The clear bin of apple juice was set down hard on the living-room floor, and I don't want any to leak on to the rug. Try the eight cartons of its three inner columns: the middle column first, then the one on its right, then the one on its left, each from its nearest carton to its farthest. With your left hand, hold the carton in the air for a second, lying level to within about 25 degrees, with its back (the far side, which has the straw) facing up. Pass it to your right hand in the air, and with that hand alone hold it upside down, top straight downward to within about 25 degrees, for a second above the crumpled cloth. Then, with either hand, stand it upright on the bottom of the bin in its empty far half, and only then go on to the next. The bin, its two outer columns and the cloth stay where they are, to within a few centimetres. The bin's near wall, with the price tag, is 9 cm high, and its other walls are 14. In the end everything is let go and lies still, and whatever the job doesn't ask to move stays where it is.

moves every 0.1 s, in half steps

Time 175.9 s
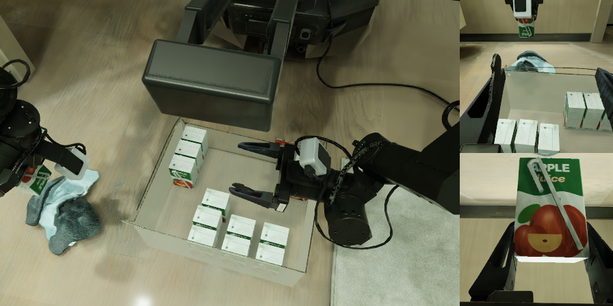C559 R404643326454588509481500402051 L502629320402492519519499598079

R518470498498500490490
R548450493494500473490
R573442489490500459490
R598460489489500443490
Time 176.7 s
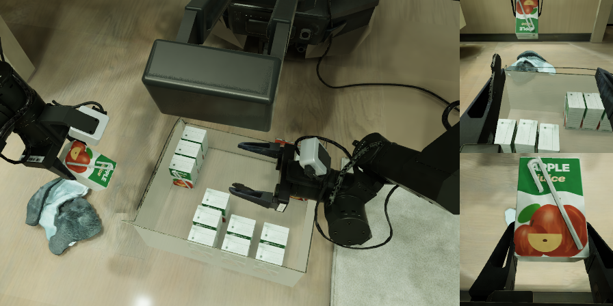C559 R439634323524597494482498402051 L502629320402492519519499598079

R626510501488500425490
R627512505490500424490
R629512507490500422490
R631510506488500423490
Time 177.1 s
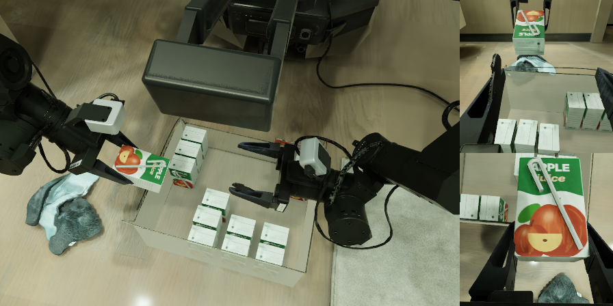C559 R463635321569571485480498402051 L502629320402492519519499598079

R631510506488498423490
R627506507492498430490
R620502504494498438490
R603492500494498458490
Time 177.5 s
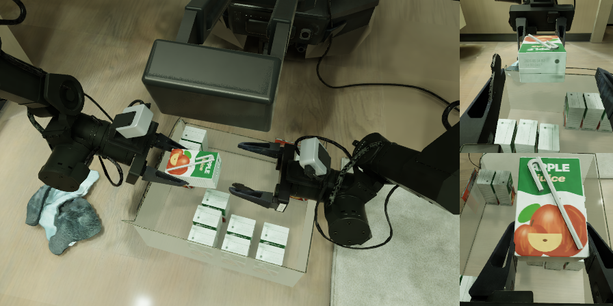C559 R485637322592536482481500402051 L502629320402492519519499598079

R587484496496498474490
R562480492497500486490
R543482492498500490490
R524488498501498494490
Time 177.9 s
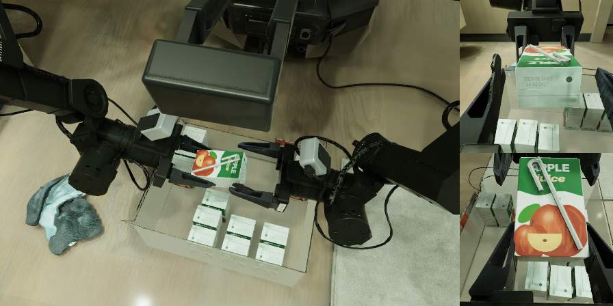C559 R495635321594529481481500402051 L502629320402492519519499598079

R515490501
R509492502
R509492502
R509492502
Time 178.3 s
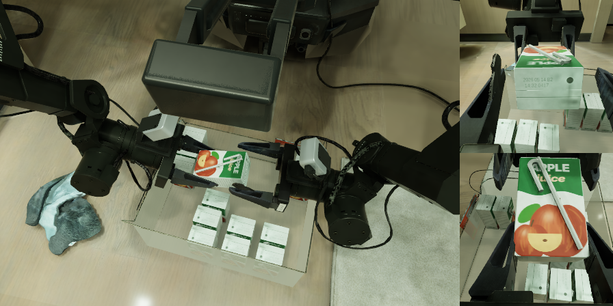C559 R496634321594529482481500402051 L502629320402492519519499598079

R507494503
R504496501
hold
hold
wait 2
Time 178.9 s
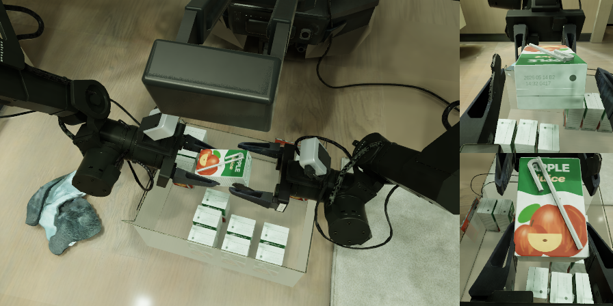C559 R496634321594527482481500402051 L502629320402492519519499598079

L500500500500500500460
L498500500500500500460
L498500500500500500469
L498500500500500500485
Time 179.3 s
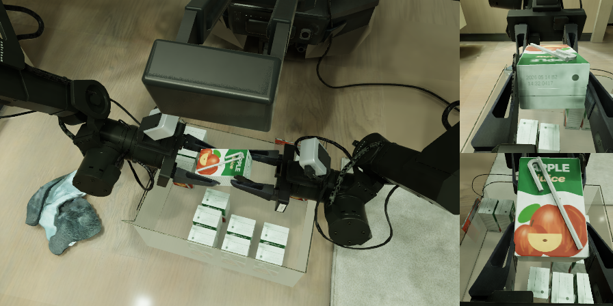C559 R496634321595527482482501402051 L502630320402492519519499598050

L499498502500500500485
L499498502500500500485
R498500500498500500531 L500500500
R496500501498500500531
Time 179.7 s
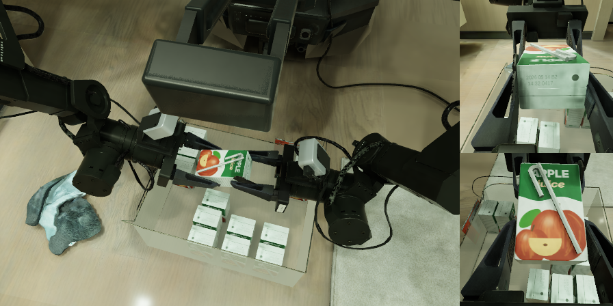C559 R496633321595526482482501402067 L502631320402494518519499598050

R479498505500500502522
R459494508 L500492500
R427484511501502506500 L500496498504496491490
R405476516502502508500 L499504496509492479490
